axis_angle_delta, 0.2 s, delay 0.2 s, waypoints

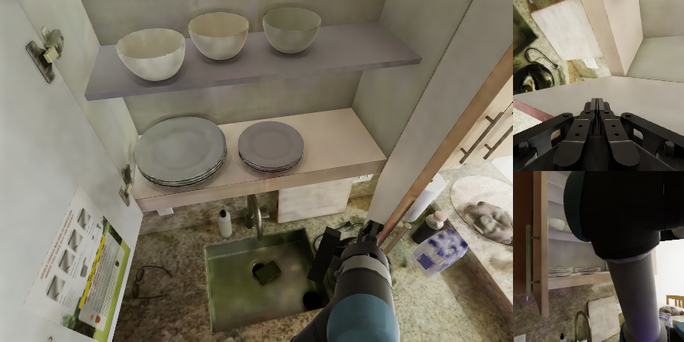R 354 -275 935, 63 -53 -57, 43 -37 82, 1. Camera 147 5 1455, 63 -16 -76, -24 -97 0

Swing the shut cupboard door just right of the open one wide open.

position: -2.1 -2.1 0.0; rotation: -0.04 -0.02 -1.00 1.0; gripper: 0.0
